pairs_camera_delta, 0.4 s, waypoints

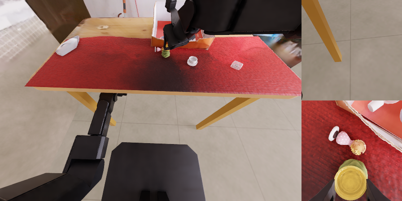R 74 -226 399, -27 -1 96, 88 -40 24, 29. L -220 -101 634, -3 -50 87, 99 12 10, 99. Base. Camera 286, 0 -50 -86

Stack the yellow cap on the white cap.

R: position x=-6 y=+3 z=+12 rotation rx=+0.5 ry=+0.0 rz=+0.2 grip=-12 | base forward=+0 left=+0 turn_left=+0.0
